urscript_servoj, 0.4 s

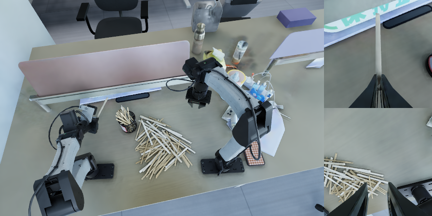R joints 27 90 87 -87 0 45, 238 -190 193, 0 0 -100, -31 -95 0, 30. L joints 16 46 16 -15 23 24, 250 312 78, 73 -20 -65, -29 -96 -3, 8. Camera -200 -24 896, 52 -1 -85, -4 -100 -1
servoj([0.4660, 1.5642, 1.5200, -1.5237, -0.0012, 0.7805]) # right
rq_move(178) # right
servoj([0.2800, 0.8062, 0.2776, -0.2574, 0.4048, 0.4212]) # left
rq_move(235) # left

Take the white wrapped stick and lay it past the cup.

servoj([0.3208, 0.9439, 0.1581, -0.0566, 0.4780, 0.4931]) # left
rq_move(244) # left
